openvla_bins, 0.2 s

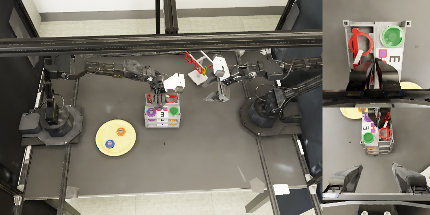R 181 -65 1165, -71 35 61, 3 -85 52, 63. L 7 -20 1248, 24 50 83, 1 86 -52, 3. Camera 1175, 0 -52 -86

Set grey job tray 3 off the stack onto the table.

128 128 128 128 128 128 252 129 141 111 127 130 126 0
